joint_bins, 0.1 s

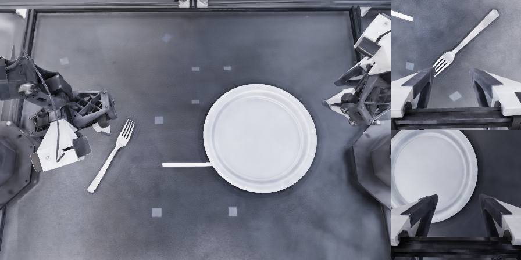R joints -37 -50 58 8 49 2, 112 -272 167, 23 50 -84, 78 -61 -15, 53. L joints 14 -20 42 -13 58 96, 35 194 131, -13 -21 -97, -28 95 -17, 44. Camera -155 -3 790, 29 0 -96, -1 -100 0

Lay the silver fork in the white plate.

124 134 126 129 132 128 217 130 137 124 125 134 142 185
